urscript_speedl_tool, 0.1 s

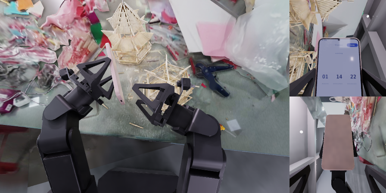R -25 327 133, -87 -1 49, -1 100 0, 99. L -107 328 215, 64 0 77, 0 -100 0, 78. Camera 551, -3 93 38, 100 3 0

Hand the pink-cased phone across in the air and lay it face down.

speedl(in_tool([0.007, 0.011, 0.059, -0.05, -0.04, -0.01]), a=5) # right
rq_move(3) # right
speedl(in_tool([-0.002, 0.010, -0.003, 0.04, 0.00, 0.00]), a=5) # left
rq_move(160) # left
